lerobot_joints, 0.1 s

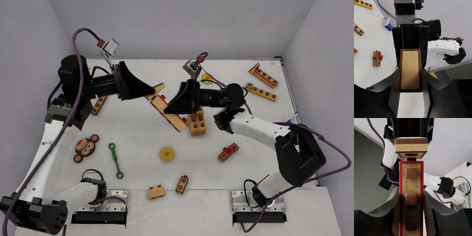R joints 35 90 53 66 -59 86, 196 44 370, -15 96 25, 50 29 -81, 32. L joints -12 62 71 -18 58 -42, 238 98 415, 35 -93 -10, -51 -28 81, 31. Camera -167 21 965, 49 -1 -87, 0 -100 1
{"right_j1.pos": 35.0, "right_j2.pos": 89.7, "right_j3.pos": 52.6, "right_j4.pos": 65.9, "right_j5.pos": -59.0, "right_j6.pos": 85.8, "right_grip.pos": 34, "left_j1.pos": -11.8, "left_j2.pos": 62.4, "left_j3.pos": 71.1, "left_j4.pos": -18.4, "left_j5.pos": 57.7, "left_j6.pos": -41.5, "left_grip.pos": 34}

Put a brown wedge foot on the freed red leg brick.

{"right_j1.pos": 35.1, "right_j2.pos": 89.1, "right_j3.pos": 52.4, "right_j4.pos": 65.6, "right_j5.pos": -57.7, "right_j6.pos": 85.1, "right_grip.pos": 0, "left_j1.pos": -11.8, "left_j2.pos": 62.6, "left_j3.pos": 71.0, "left_j4.pos": -19.0, "left_j5.pos": 58.6, "left_j6.pos": -41.6, "left_grip.pos": 0}
